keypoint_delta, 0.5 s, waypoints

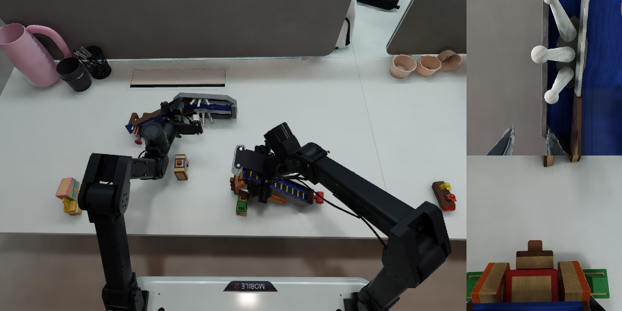R 9 749 316, -61 78 10, 15 0 99, 67. L -204 748 582, 26 3 96, 1 100 -4, 24. Camera 865, -4 89 46, 100 4 0

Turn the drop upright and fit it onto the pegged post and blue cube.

R500500500507500540494500459 L507507530500501498500510500
